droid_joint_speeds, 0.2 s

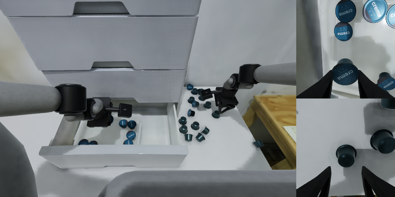R joints -67 42 -85 -70 10 19 -53, 515 -283 56, -1 0 -100, 100 -4 -1, 44. L joints -74 71 -97 -124 9 37 -23, 400 215 130, 34 -7 -94, -94 0 -34, 36. Torso joints 580. Base. Camera 64 61 589, 70 0 -72, 0 -100 0

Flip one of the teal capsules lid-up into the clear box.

[0.00, 0.00, 0.01, 0.01, 0.00, 0.00, 0.00, 0.50, 0.00, 0.00, 0.00, 0.00, 0.00, 0.00, 0.00, 0.63, 0.000, 0.000, 0.000, 0.00]
